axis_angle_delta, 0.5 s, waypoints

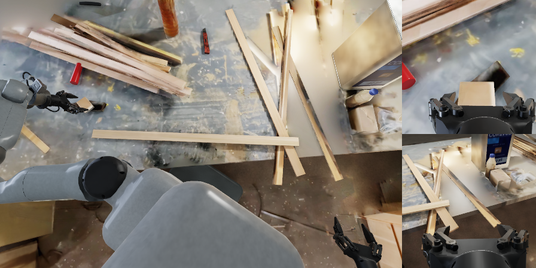R 294 -469 245, 76 27 -59, 34 -94 0, 89. L 111 720 60, 41 -9 -91, -23 -97 0, 89. Camera 111 12 972, 21 14 -97, 56 -83 0

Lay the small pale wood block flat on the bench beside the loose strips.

left position: 0.0 0.1 -2.2; rotation: 0.21 -0.85 -0.48 0.1
